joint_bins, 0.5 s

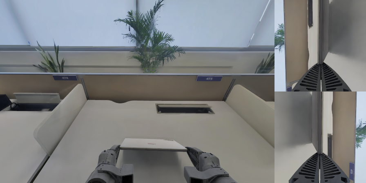R joints -108 -66 -18 -160 -61 -63 13, 358 -221 150, 85 4 -52, 52 -1 85, 0. L joints 93 34 40 -152 104 46 -43, 365 121 151, 85 -6 -52, -52 1 -85, 0. Base. Camera 48 24 670, 85 1 -53, 1 -100 0

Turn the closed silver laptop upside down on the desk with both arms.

111 132 145 112 104 128 150 0 130 126 130 111 148 120 109 0 128 128 128
